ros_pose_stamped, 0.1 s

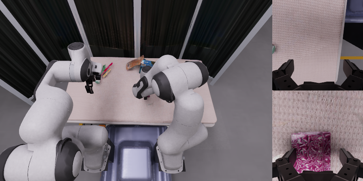R 412 -86 15, -1 0 -100, -100 0 1, 75. L 319 256 288, -5 2 -100, -100 -3 5, 85. Camera -168 -29 1101, 49 1 -87, 1 -100 -1
right_pose: {position: {x: 0.4120, y: -0.0864, z: 0.0153}, orientation: {x: 0.706, y: -0.708, z: -0.003, w: 0.005}}
right_gripper: {position: 0.0752}
left_pose: {position: {x: 0.3195, y: 0.2557, z: 0.2882}, orientation: {x: 0.716, y: -0.698, z: -0.025, w: 0.008}}
left_gripper: {position: 0.0850}

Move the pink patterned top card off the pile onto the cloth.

right_pose: {position: {x: 0.4160, y: -0.0853, z: 0.0190}, orientation: {x: 0.703, y: -0.711, z: 0.000, w: -0.001}}
right_gripper: {position: 0.0754}
